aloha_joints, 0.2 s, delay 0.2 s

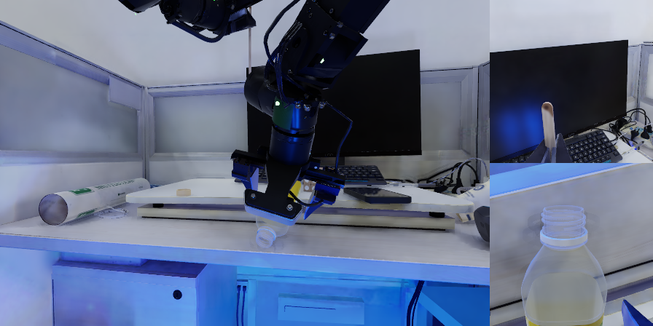R joints 35 108 70 -19 16 -129, 404 -77 64, 54 6 -84, 29 92 25, 87. L joints -30 110 98 23 12 0, 510 -36 411, 73 -67 16, -68 -74 0, 5. Camera -27 -11 145, 100 -2 -3, -2 -100 -1
[-0.518, 1.915, 1.713, 0.409, 0.202, 0.004, 0.05, 0.607, 1.892, 1.223, -0.333, 0.285, -2.245, 1.00]

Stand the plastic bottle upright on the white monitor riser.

[-0.518, 1.915, 1.713, 0.409, 0.202, 0.004, 0.00, 0.588, 1.952, 1.239, -0.271, 0.263, -2.263, 0.99]
